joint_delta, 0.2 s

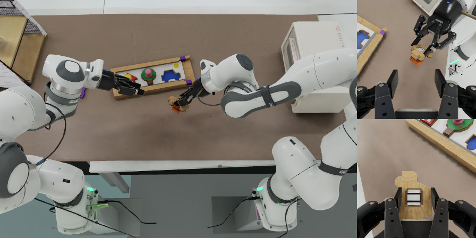R joints 116 -40 -84 -151 -29 168 1, 341 -23 115, 0 65 -76, 81 -45 -38, 50. L joints -20 -26 -2 -156 -76 120 84, 348 133 194, 0 -86 -50, -78 -31 54, 58. Camera -241 -13 1200, 42 0 -91, -1 -100 0

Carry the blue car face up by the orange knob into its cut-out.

R523480478498562530572460 L468565488515419532566499
